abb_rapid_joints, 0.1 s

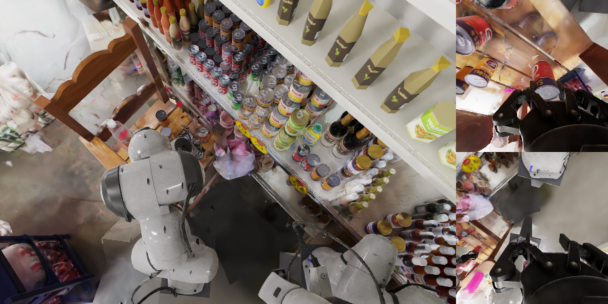R joints 60 -72 31 -158 32 93 -32, -69 -22 456, -2 9 -100, -98 -21 0, 72. L joints -5 19 26 -150 74 164 -145, 363 452 118, -1 42 -91, -100 -1 0, 56. Camera 72 133 1335, 30 2 -95, 8 -100 0
T_ROB_R: MoveAbsJ [59.9,-72.4,31.0,-157.7,31.9,92.5,-32.0], vmax, fine, tool0;
T_ROB_R: g_MoveTo 71.8;
T_ROB_L: MoveAbsJ [-5.3,18.8,26.3,-150.5,73.9,164.4,-145.1], vmax, fine, tool0;
T_ROB_L: g_MoveTo 55.9;

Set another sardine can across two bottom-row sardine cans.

T_ROB_R: g_MoveTo 71.5;
T_ROB_L: MoveAbsJ [-7.9,15.4,26.0,-153.0,75.6,163.1,-144.7], vmax, fine, tool0;
T_ROB_L: g_MoveTo 15.6;
